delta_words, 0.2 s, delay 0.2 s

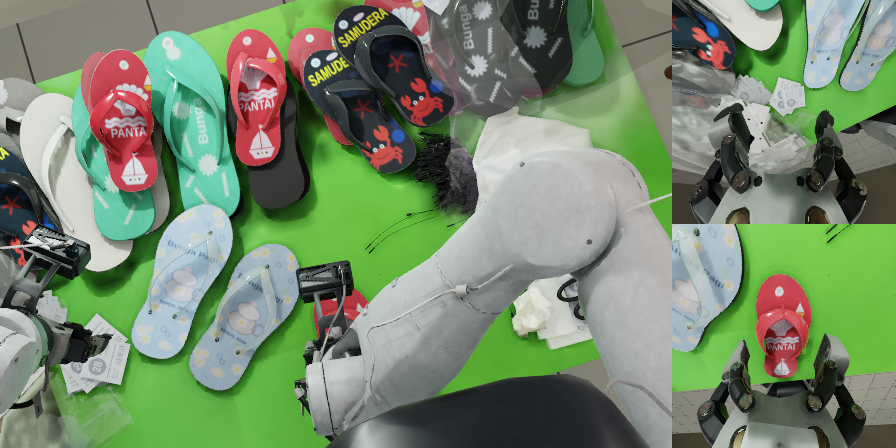R 15 1138 19, -3 97 26, 98 -2 19, 95. L -332 1042 34, 6 99 16, 93 0 -36, 88. Camera 1181, 0 99 15, 100 0 0

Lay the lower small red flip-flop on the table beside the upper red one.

R left 29 up 34 away 80 tipaway 5 ccw 1 tipleft 3 open 1 L right 0 tipaway 0 open 1
